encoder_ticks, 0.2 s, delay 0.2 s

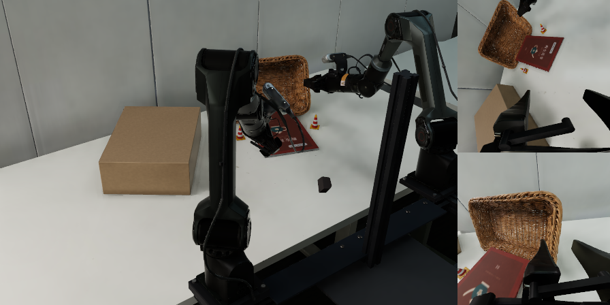R joints -19 126 -58 -33 -51 23, 523 -399 110, 95 10 -30, 5 -98 -18, 49. L joints -46 100 -50 -5 -2 49, 308 -6 149, 50 -52 -69, -85 -14 -50, 101. Camera -592 705 805, 70 -48 -53, -57 -82 0
1832,3477,1384,1678,1473,2315,49,1527,3185,1481,1994,2024,2611,101

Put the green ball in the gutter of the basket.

1963,3328,1560,1699,1582,2287,50,1706,2942,1595,1980,2191,2400,101
